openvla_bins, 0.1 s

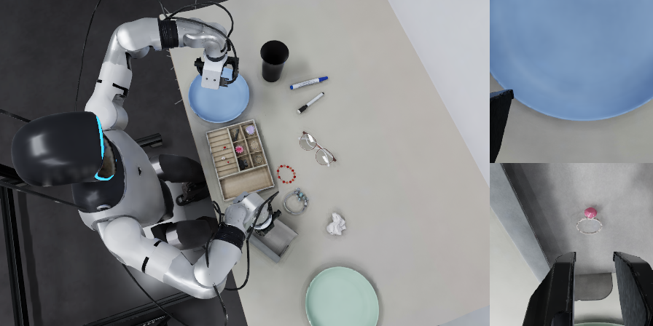R 59 185 847, 22 50 84, 75 -64 18, 20. L -76 -253 897, -1 26 97, -99 -16 3, 83. Camera 913, 0 -26 -97

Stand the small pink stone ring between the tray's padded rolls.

127 128 131 128 129 129 51 128 128 128 128 128 128 255
